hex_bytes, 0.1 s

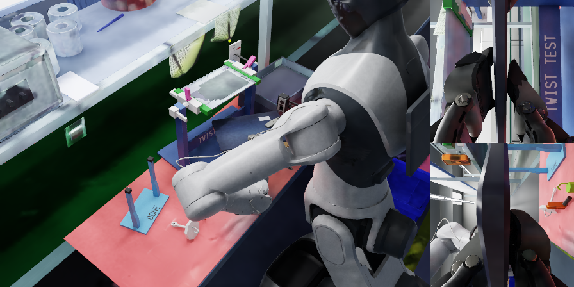R 185 943 1059, -97 1 -22, 0 100 1, 9. L 141 944 1000, 10 0 100, 0 100 0, 9. Camera 1140, 0 69 72, 100 0 0

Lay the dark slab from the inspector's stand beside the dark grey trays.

7F5806804800800800FFF7FD8038097FA817801B47
